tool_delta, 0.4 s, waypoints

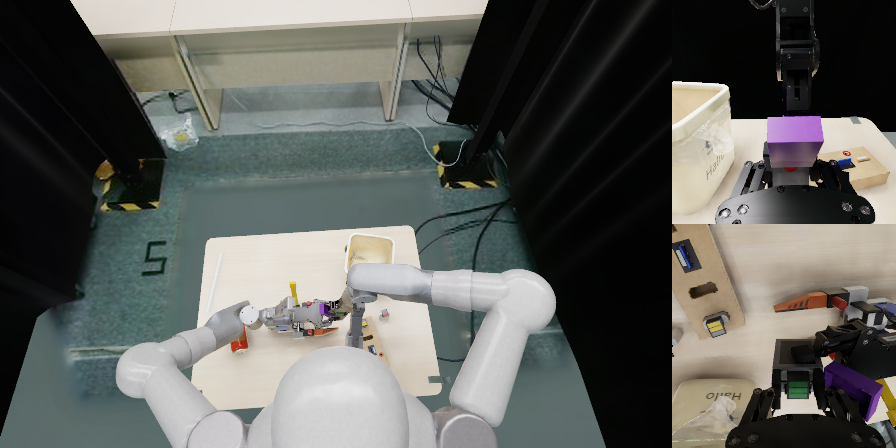R -5 1124 288, -23 97 -3, -97 -23 -5, 29. L -24 1151 291, 100 0 6, 6 0 -100, 30. Camera 1299, -1 89 46, 100 2 0

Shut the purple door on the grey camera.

R500500489501499500500 L500500500500500500470
